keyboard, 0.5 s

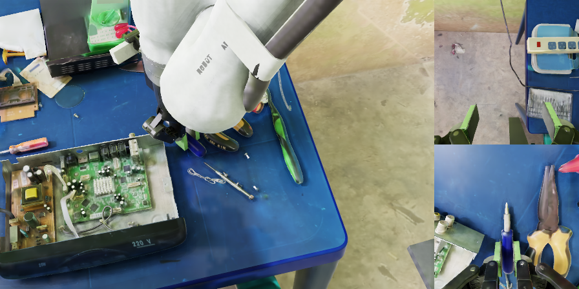R -57 689 452, 0 100 0, 74 0 68, 18. L -686 309 281, -11 88 46, 96 -3 28, 87. Camera 709, -1 85 53, 100 1 0

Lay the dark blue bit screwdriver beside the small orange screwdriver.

R> r45 x17
